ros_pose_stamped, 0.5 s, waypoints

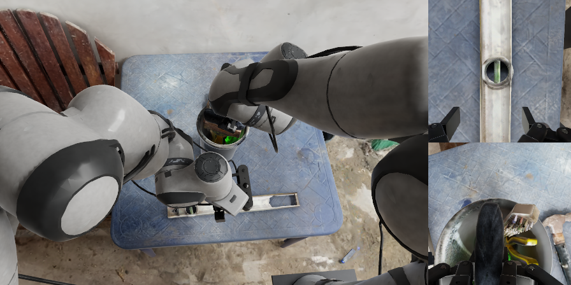R 503 -108 225, 12 32 -94, 94 -34 0, 29. L 303 -87 60, 2 -11 -99, -100 -2 -1, 78. Camera 78 -11 1005, 42 -7 -91, -7 -100 5
right_pose: {position: {x: 0.5026, y: -0.1075, z: 0.2246}, orientation: {x: -0.806, y: -0.565, z: -0.143, w: 0.101}}
right_gripper: {position: 0.0290}
left_pose: {position: {x: 0.3026, y: -0.0870, z: 0.0599}, orientation: {x: 0.712, y: -0.699, z: 0.046, w: 0.035}}
left_gripper: {position: 0.0779}

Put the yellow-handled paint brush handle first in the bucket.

right_pose: {position: {x: 0.5027, y: -0.1076, z: 0.2267}, orientation: {x: -0.806, y: -0.565, z: -0.143, w: 0.101}}
right_gripper: {position: 0.0005}
left_pose: {position: {x: 0.3017, y: -0.0915, z: 0.0591}, orientation: {x: 0.711, y: -0.701, z: 0.043, w: 0.043}}
left_gripper: {position: 0.0771}
